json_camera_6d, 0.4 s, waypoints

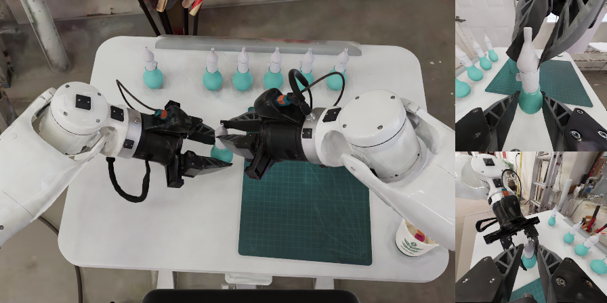R -6 -31 836, -75 -6 66, 45 -78 44, 20. L -11 7 904, 85 20 49, 7 87 -49, 38. Camera 855, -2 -49 -87
{"right": {"position": [-0.006, -0.031, 0.836], "rotation": [-0.486, -0.628, -0.608, 0.447, -0.776, 0.445], "gripper": 0.020}, "left": {"position": [-0.011, 0.007, 0.904], "rotation": [0.522, -0.449, -0.725, 0.073, 0.871, -0.486], "gripper": 0.038}}

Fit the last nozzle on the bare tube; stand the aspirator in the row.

{"right": {"position": [-0.005, -0.029, 0.837], "rotation": [-0.494, -0.631, -0.598, 0.447, -0.774, 0.447], "gripper": 0.042}, "left": {"position": [-0.011, 0.007, 0.904], "rotation": [0.522, -0.448, -0.726, 0.073, 0.872, -0.485], "gripper": 0.000}}
